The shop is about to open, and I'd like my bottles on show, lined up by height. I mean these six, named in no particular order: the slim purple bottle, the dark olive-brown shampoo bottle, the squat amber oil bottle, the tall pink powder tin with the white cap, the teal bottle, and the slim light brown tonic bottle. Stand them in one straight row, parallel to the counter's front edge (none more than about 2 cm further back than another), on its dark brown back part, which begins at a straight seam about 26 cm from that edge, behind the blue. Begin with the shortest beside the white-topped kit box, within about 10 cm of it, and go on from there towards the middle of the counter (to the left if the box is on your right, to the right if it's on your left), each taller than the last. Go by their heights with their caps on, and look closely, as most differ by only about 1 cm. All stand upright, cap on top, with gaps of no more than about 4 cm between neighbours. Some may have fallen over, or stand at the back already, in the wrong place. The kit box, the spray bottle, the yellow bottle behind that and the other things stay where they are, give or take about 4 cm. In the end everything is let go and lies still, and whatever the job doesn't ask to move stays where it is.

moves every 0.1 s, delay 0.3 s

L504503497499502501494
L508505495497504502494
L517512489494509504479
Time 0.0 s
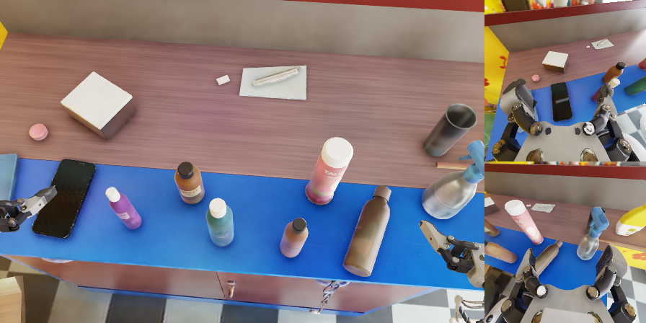C564 R584651307481526595598501519121e567678188 L413646321535526590593500464120e413674204

L525517484492512506482
L532525477488516508463
L539528473486520509472e457486489
L534525476487518509474e453482491
L529524479489515509488
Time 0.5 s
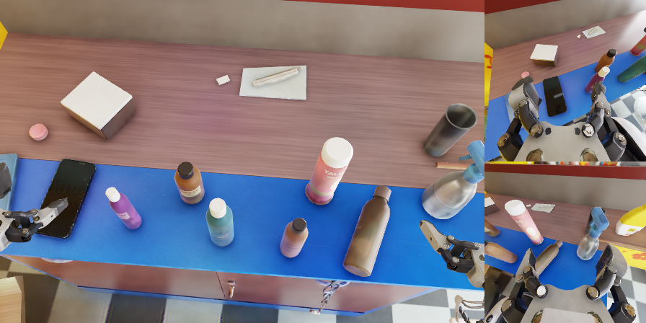C564 R584651307481526595598501519121e567678188 L422653314547539579586501449090e408672203

L520516486493510505494
L513509491495507503500e473485498
L506504496498503502500e477487497
L500505498
L501502499
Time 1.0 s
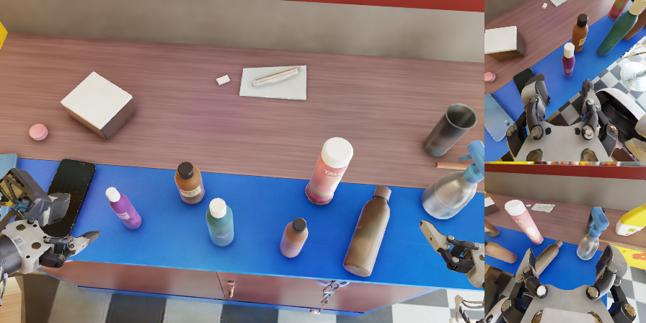C564 R584651307481526595598501519121e567678188 L435661305558556559572500430065e394667201

hold
hold
L503503503
L507506506
L515512515e495497510
L522518523e498499516
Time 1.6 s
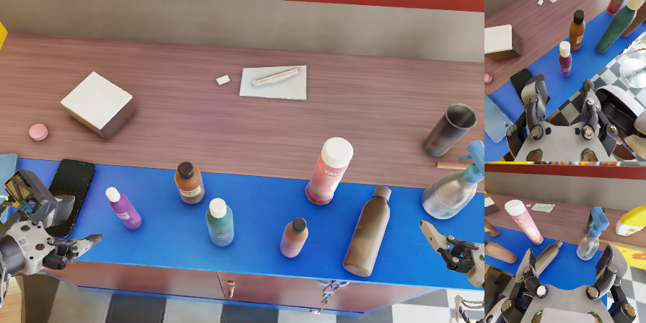C564 R584651307481526595598501519121e567678188 L436663305557558558571501430065e390665202

L522521522
L523517521
L517511516500501499481
L512507510500501499481
L506503505500500499460
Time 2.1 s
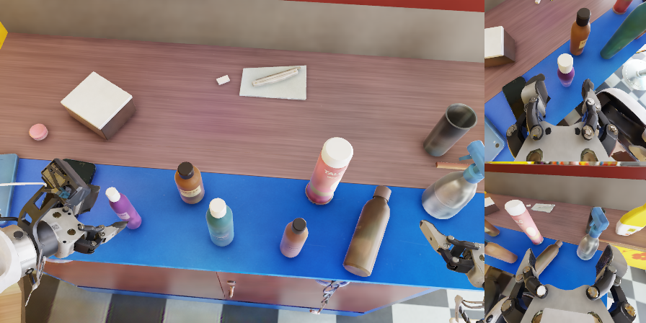C564 R584651307481526595598501519121e567678188 L445672315557558558571501430061e391665207

L503500502500500499460
L501494502500500500464
L501490502500500500467
L505483508501500500467
L508479514501500500467
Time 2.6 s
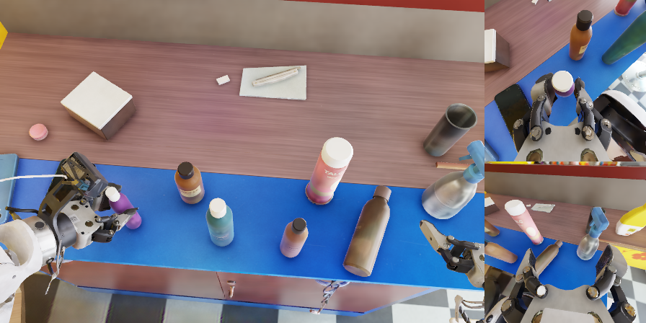C564 R584651307481526595598501519121e567678188 L447673317557558558571500430034e393666211

L509482514
L507488512
L504494506e495495508
L502497502e494496503
hold
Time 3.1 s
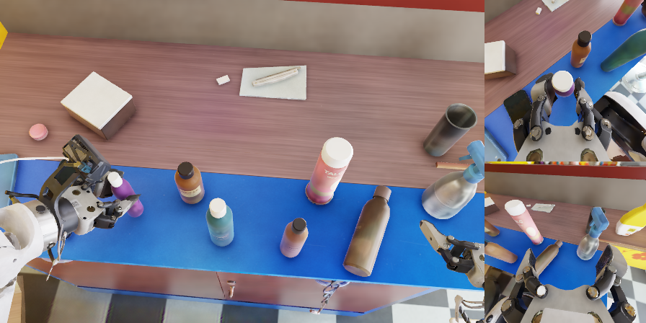C564 R584651307481526595598501519121e567678188 L450666322557558558571501430034e393665217

hold
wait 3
L504499507
L507499513
L516498530
L524498543
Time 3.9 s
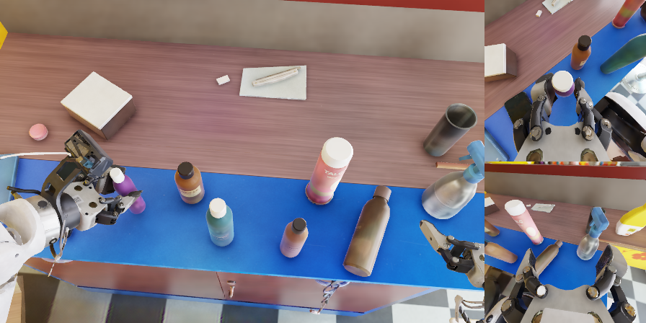C564 R584651307481526595598501519121e567678188 L451666323557558558571501430034e394664222

L533498553
L537498557
L542499557
L545500557
L546502553
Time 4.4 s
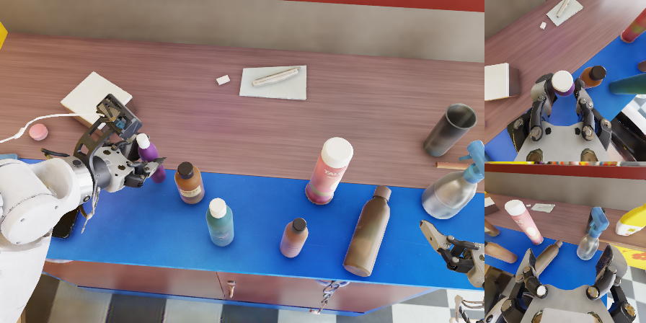C564 R584651307481526595598501519121e567678188 L465666347557558559572501430034e406658241

L545503550
L536506539
L528508529
L516511517
L510512508
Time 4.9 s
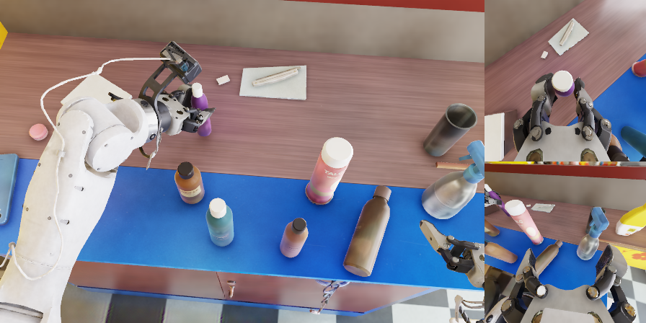C564 R584651307481526595598501519121e567678188 L485668370557557559571501430034e422648258

L504510502
L503506500
L503502500500501500516
L503501499500501500516
L503500499500501500513
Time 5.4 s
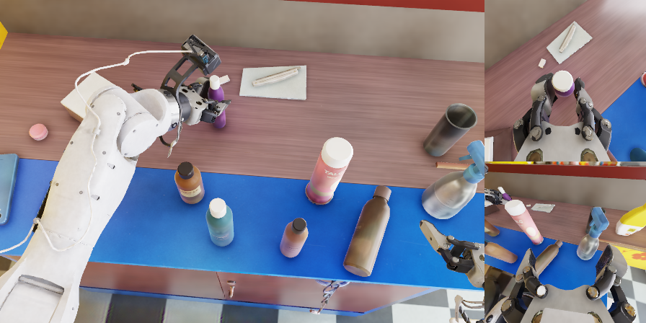C564 R584651307481526595598501519121e567678188 L488673375557557559571500430034e428642263

L502501499
L502501499
L502501499
L502500499
hold
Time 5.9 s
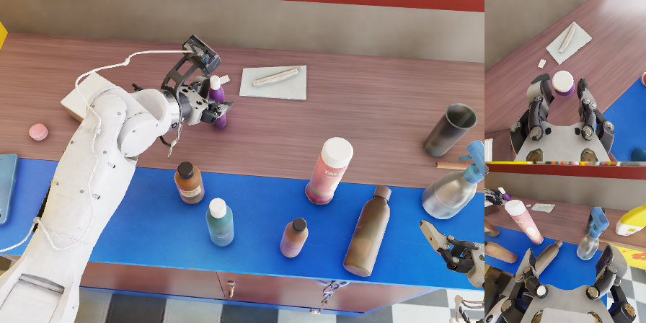C564 R584651307481526595598501519121e567678188 L489673375558557558571500430047e428642263

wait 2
L496497495
L492494491
L482486480
L475480470
L473475458501499499510
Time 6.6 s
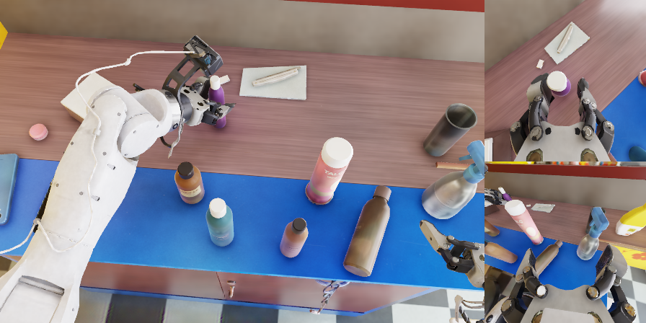C564 R584651307481526595598501519121e567678188 L489672373558558558570501429047e425645260

L474473449501499499510
L475479443500499500518
L475485441501499500513
L475498440501500500518
L474508439500500500512
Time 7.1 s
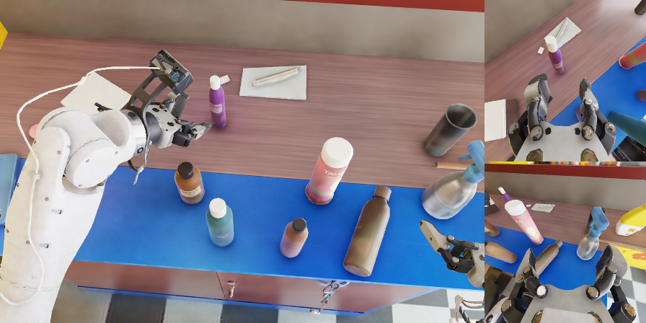C564 R584651307481526595598501519121e567678188 L475659348558558558571500429064e412657245

L477519447499499500509
L480524456
L487520469e479503464
L491513480e483499476
L495507491
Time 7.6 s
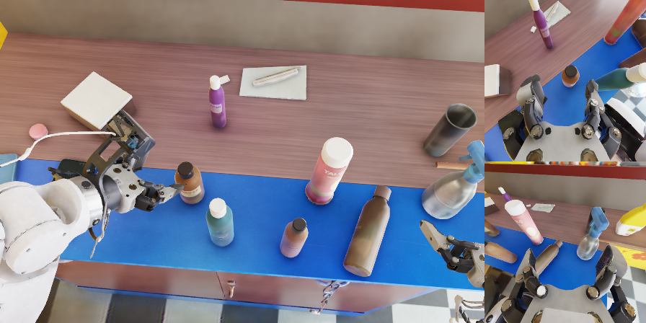C564 R584651307481526595598501519121e567678188 L465664324558557558571500430079e401665227

L498504497
L498500499
hold
hold
hold
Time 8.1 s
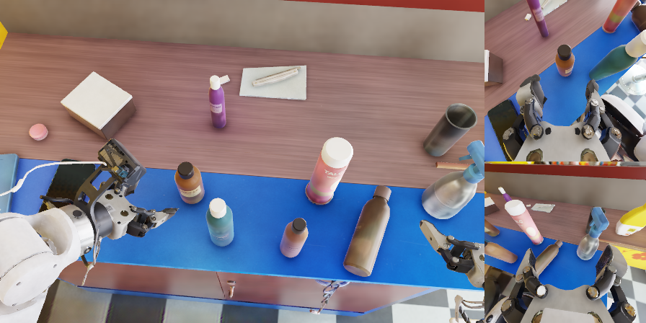C564 R584651307481526595598501519121e567678188 L462667319557558558571500430080e397666220

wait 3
L504504504
L507507508
L518515517
L525521525
L528522525
L526520524
L519514517500501500483
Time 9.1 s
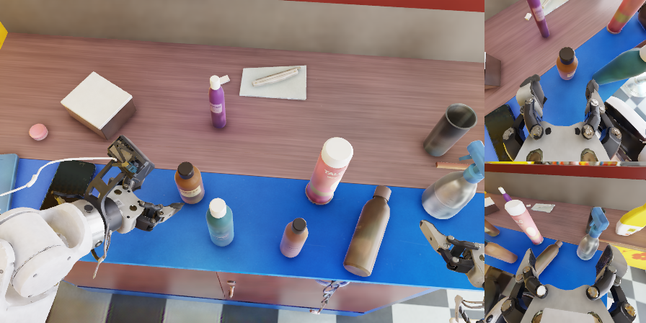C564 R584651307481526595598501519121e567678188 L469674327557558559572500430080e401667223

L513509511500501500483
L507503506500501500460
L504500502500501500460
L502494501500500500460
L502489502500500500460
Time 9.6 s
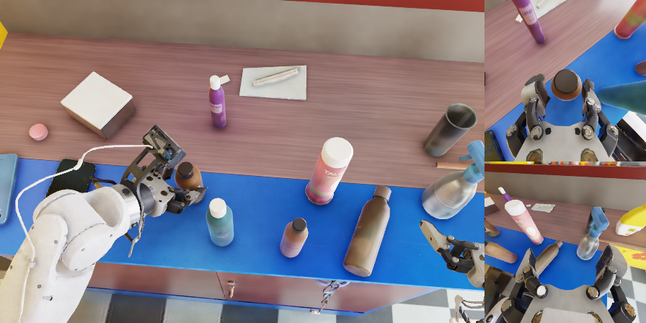C564 R584651307481526595598501519121e567678188 L475679333557558558571500430054e406667229

L498482509501497499460
L495477515501495499490
L495481514501495500490
L497486512501496500490
L499493507
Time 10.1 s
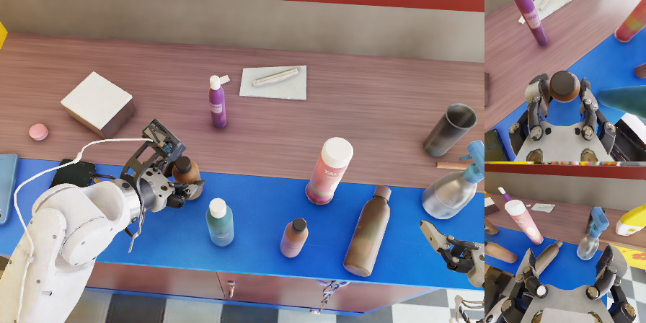C564 R584651307481526595598501519121e567678188 L474674336554558560574500433053e407666231

L500496504
L501497501
L501497501
L501497501
L501497501
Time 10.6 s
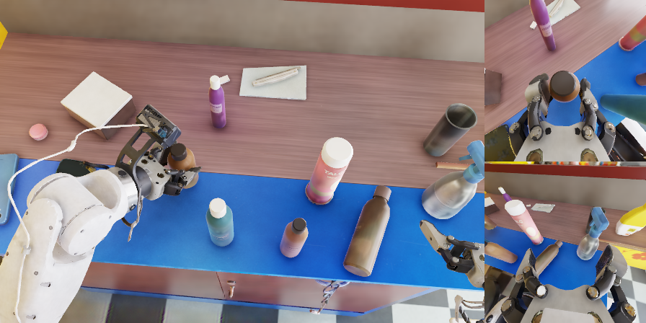C564 R584651307481526595598501519121e567678188 L473672338553558562576500435053e408665234

L501498501
L501498501
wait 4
L498500504500497500490
L495501509500495500490
L490501519500490499490
L485502527500486500490
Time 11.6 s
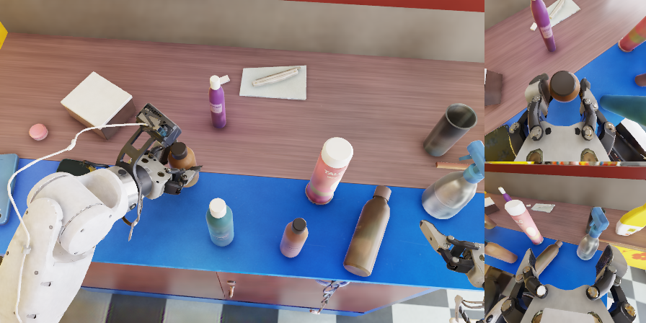C564 R584651307481526595598501519121e567678188 L472671340551558564578500437053e410665235

L481500537500480500490
L478499544500475500490
L479500545500473500490
L478501546500472500490
L481504542500476499490
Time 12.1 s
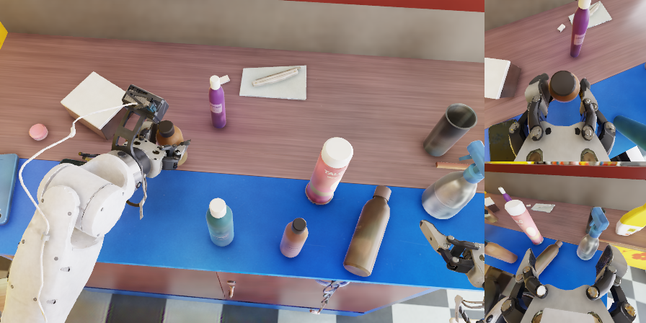C564 R584651307481526595598501519121e567678188 L462671358525558578595501469053e417662241

L483506537500479500490
L487512527499485500490
L491514520499491500490
L494515511499496500490
L497514505
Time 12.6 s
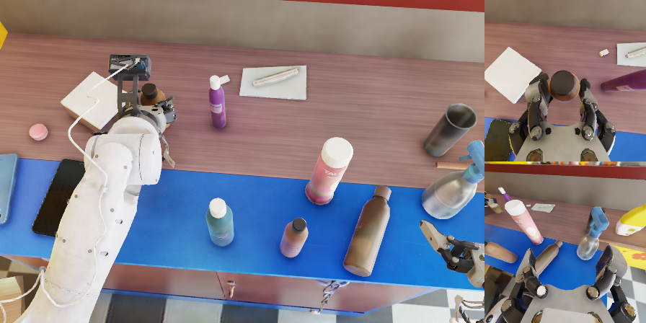C564 R584651307481526595598501519121e567678188 L454674375496557582600500505053e428657250

L499510501
L500507500
L500505500500500500514
L500505499499500500514
L500503499499500500512
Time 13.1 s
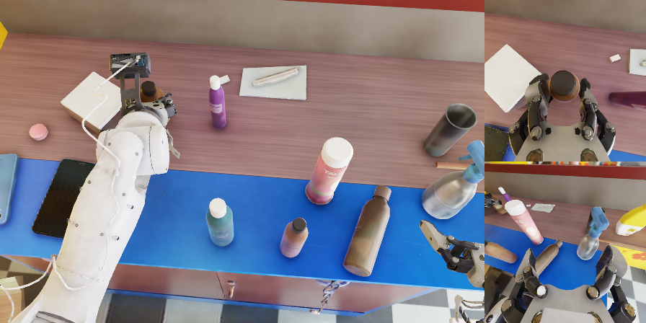C564 R584651307481526595598501519121e567678188 L452679379492557582600500509053e431654253

L500503499
L500503499
L500503499
L500503499
L500502499
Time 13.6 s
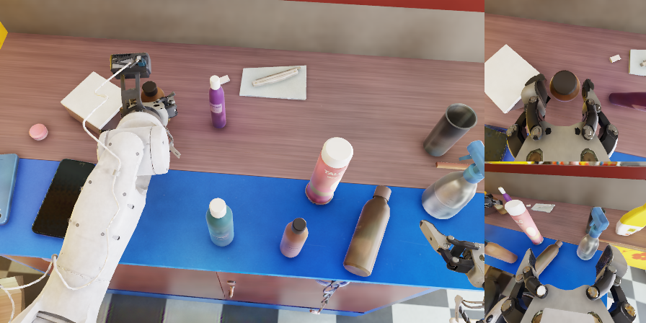C564 R584651307481526595598501519121e567678188 L452679379492557582600500509065e431654253

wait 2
L501496494
L502491488
L508478476500502501500
L514469466500504501500
L527461460501509501500
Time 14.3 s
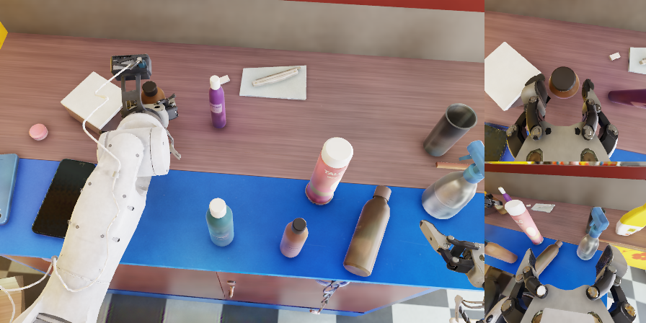C564 R584651307481526595598501519121e567678188 L453677375493559581600500509065e430656251

L535460457500512501500
L541460456499514502500
L543461457499515502500
L542466458500515501500
L541469460500514501500
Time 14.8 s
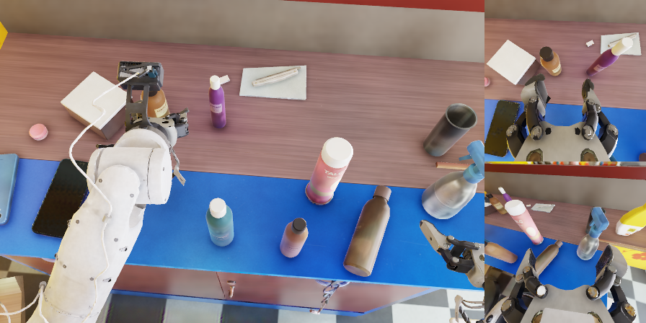C564 R584651307481526595598501519121e567678188 L467661355505561579600501493065e427660247

L542474459500514501500
L544476458500515500500
L542481454501516501505
L537484453503517504505
L545495446501518501505e490484510
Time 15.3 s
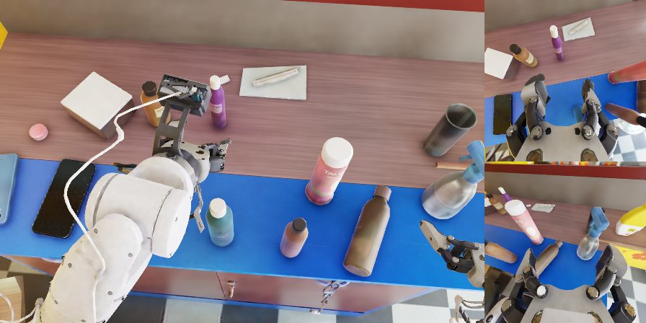C564 R584651307481526595598501519121e567678188 L491646330528563572593499465066e422655251

L542501447502517500500e497494504
L533516451502516499500
L524526455502514498500
L512540461501511498500
L506545465502509498500e476520469
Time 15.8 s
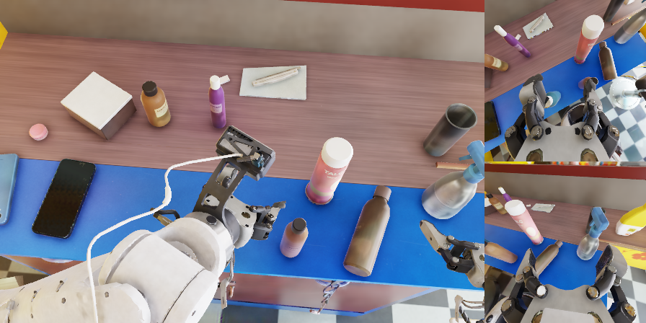C564 R584651307481526595598501519121e567678188 L509645306547561564580501441071e411648256

L501537475500506499500e479512477
L500525482499504500500
L500510493
L500505496
hold
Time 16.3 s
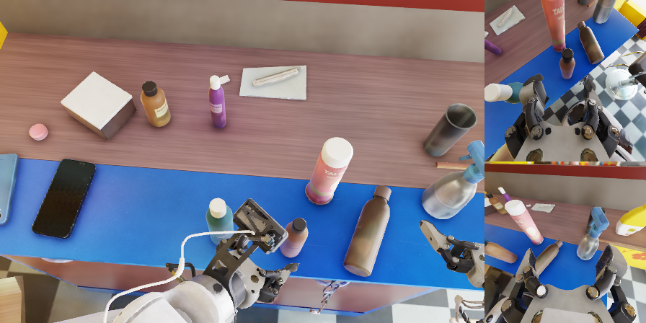C564 R584651307481526595598501519121e567678188 L512661292557557559572500430071e405656246

hold
L503504503
L506507507
L515515515
L522521522
L522523523
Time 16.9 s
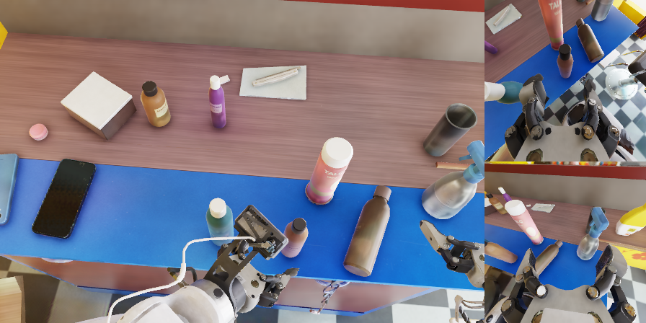C564 R584651307481526595598501519121e567678188 L513664293557557559571500430071e406657245

L520520523
L515515516500500500483
L510510511500500500483
L505504505500500501460
L502501501500500501460
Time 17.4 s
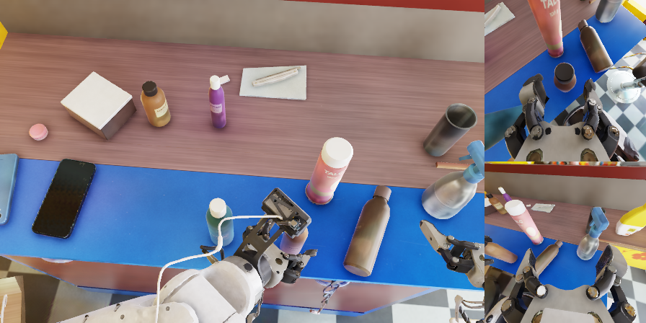C564 R584651307481526595598501519121e567678188 L524674303558557558571500430062e413658246

L501491501501500500460
L500483503501500500460
L498477506501499500460
L496477510501498499460
L498485507
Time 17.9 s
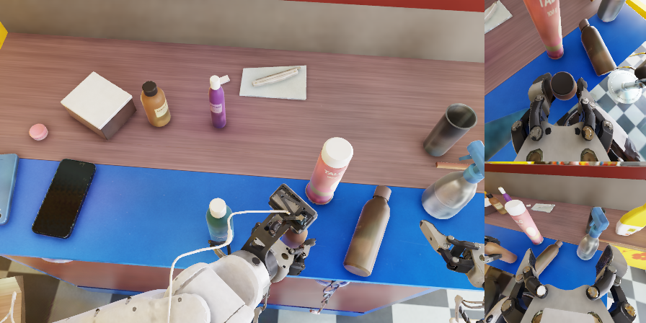C564 R584651307481526595598501519121e567678188 L525673304557558558571501430042e415658247

L500493503
L501498500
L501498500
L501498500
L500498500
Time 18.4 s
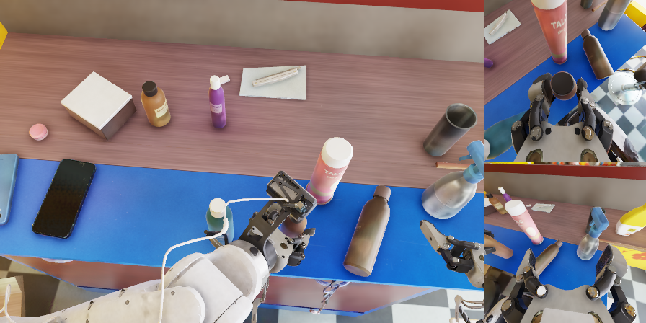C564 R584651307481526595598501519121e567678188 L524667306556558559572501431042e416656250

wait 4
L497496505499499501490
L495492509499498501490
L489481521500495501490
L484475528499493502490
L476473537500491502490
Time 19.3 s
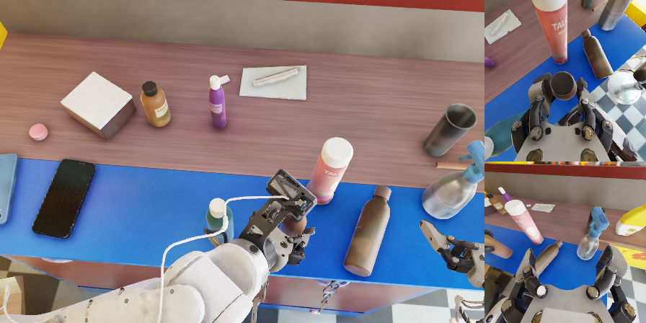C564 R584651307481526595598501519121e567678188 L523665308555558560573501432042e416654252

L470476540500490502490
L458489543500489502490
L450497545500489501490
L446507545500489501490
L446509544501490501490
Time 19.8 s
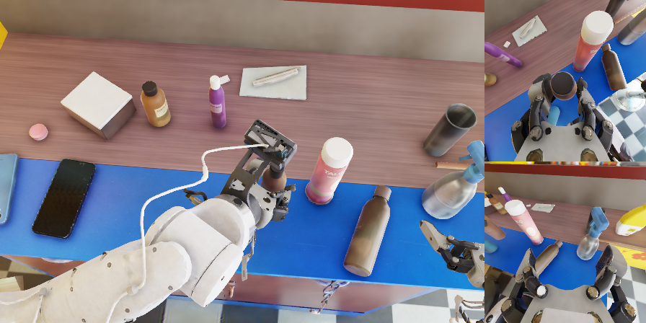C564 R584651307481526595598501519121e567678188 L510655325543561566583503444042e415648257

L447515543500490501490
L448517544499490500490
L453519547500490499490
L455519550500490499490
L467521550500491498490
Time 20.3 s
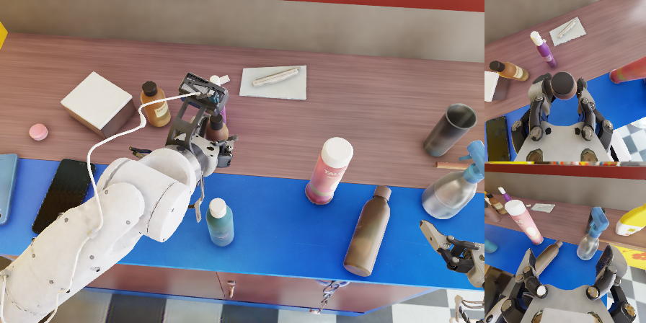C564 R584651307481526595598501519121e567678188 L485659348531560573591504459042e408646257

L478519552501491497490
L491520539501494498490
L497520527500496499490
L501518513
L500515504e509506498
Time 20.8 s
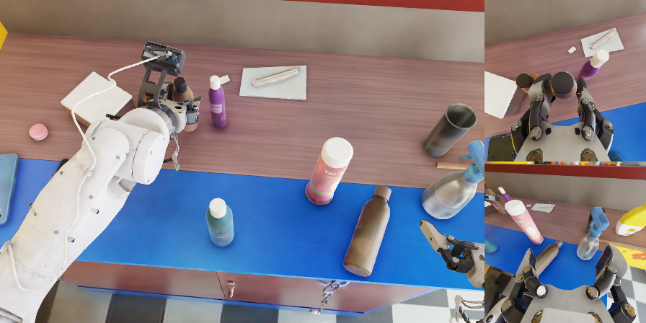C564 R584651307481526595598501519121e567678188 L471668373522558579596501473042e412645259

L500511500e505507496
L501510499
L500506499500500500515
L501503499500500500515
L501503499500500500513
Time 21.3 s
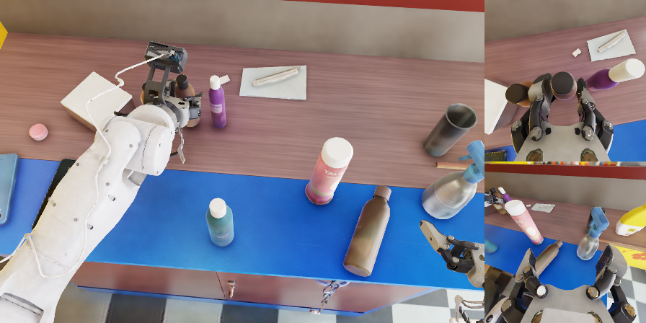C564 R584651307481526595598501519121e567678188 L471674377520558579597500475042e418645260

L501502499
L500503499
L500502499
hold
hold
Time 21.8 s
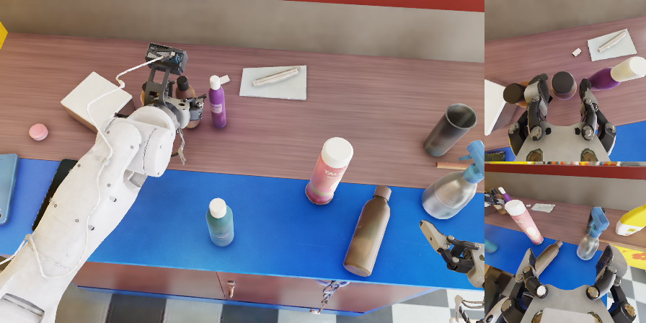C564 R584651307481526595598501519121e567678188 L471674377520557579597501475056e417646259

hold
R494501499499498499500 L499497493
R487501499498496499500 L497494487
R471503498496491497491 L485488474502500499500
R458504497495488495491 L475483464503501498500
R444504495493483493485 L463480457506501496500
R436505494492479492489 L454479454508501494500
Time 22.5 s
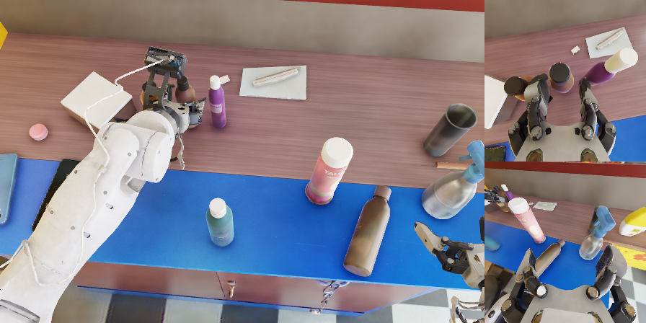C564 R578652307476529593597500525118e569677189 L470671371521556580597500475056e411648254

R434505494491477491485 L449481453509502494500
R434505494490476491490e539481529 L448481454510502496500
R434505495491476491485e541476537 L448481454510502497500e457499434
R437508494491476489489 L448481453510503498500e462492431
R435507494491477490487 L447481454509503499500
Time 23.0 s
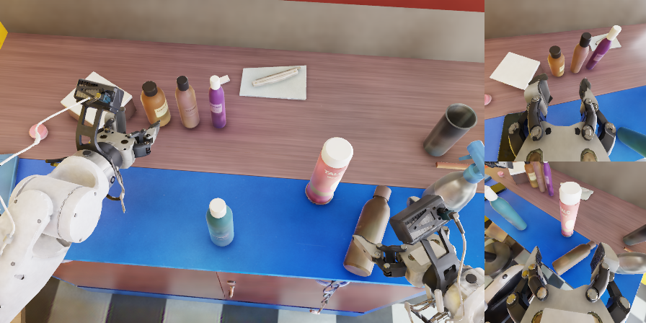C564 R543655304448550569578495562094e578672201 L445659347529540587595494471056e385652228

R434504496491478491491e502477557 L447482455507502501500
R441503496492481493495e500476551 L452483460505501503500
R453504497494485493500 L457484465503501504500
R467502498497490496500 L470489476502501502500
R477500498498493498500e502485519 L480493485
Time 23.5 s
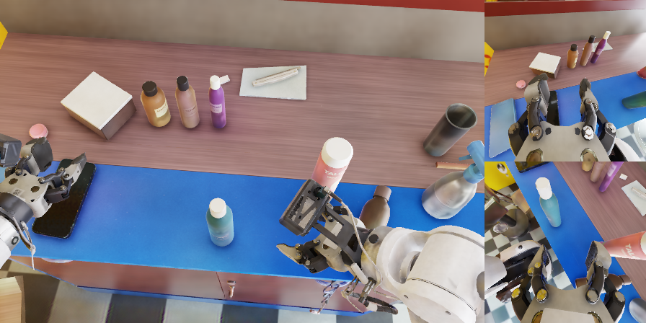C564 R512660302436568537549499587078e585663221 L420648327534527590594498465056e370646201

R491500500499497499500e509486510 L491498492
L498499497
hold
hold
hold
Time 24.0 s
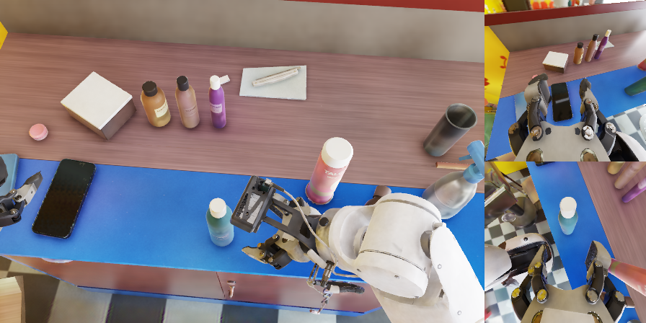C564 R504660301435570530542500591078e584657230 L412645321534526590594499465056e368642190

hold
R495503502
R490506504
R478514509e497493510
R469520513e494492515
R470523513
R469520511
